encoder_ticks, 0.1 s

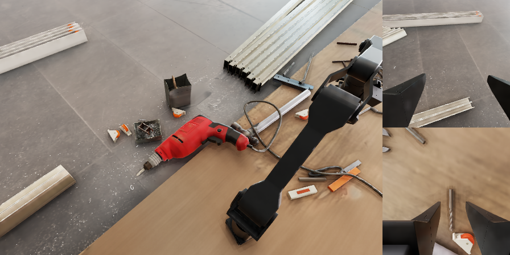R joints -71 141 124 -68 1 67, 160 -702 41, 2 -9 -100, -67 74 -8, 35. L joints 0 70 74 -44 1 0, 356 230 295, 77 -1 -64, 0 -100 1, 86. Camera -81 -45 651, 53 -27 -81, -46 -89 0
1240,3651,3460,1276,2057,2808,35,2053,2847,2889,1553,2060,2046,86

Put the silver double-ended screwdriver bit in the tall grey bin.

1242,3665,3453,1294,2059,2789,23,2053,2847,2889,1553,2060,2046,86
